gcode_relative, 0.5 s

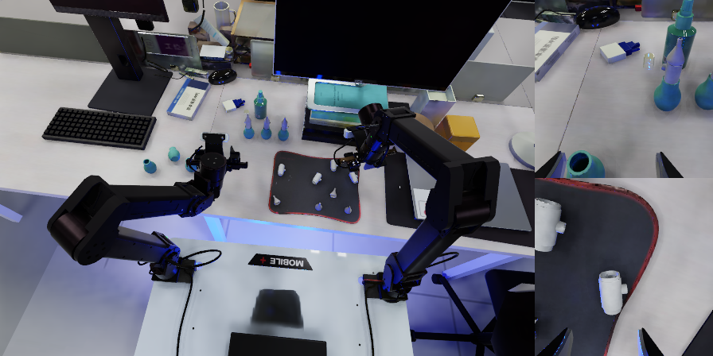R 321 -225 74, 8 2 -100, 28 -96 0, 41. L 338 196 107, 94 2 -34, 2 -100 -1, 55. Camera -156 32 819, 49 2 -87, 7 -100 1

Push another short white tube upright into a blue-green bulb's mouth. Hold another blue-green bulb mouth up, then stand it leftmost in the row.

T1 G91 G1 X0.0 Y0.0 Z0.0 A0.0 B0.0 C0.0 S41.7
T2 G91 G1 X-21.5 Y12.2 Z-38.7 A-0.1 B0.3 C4.4 S55.2
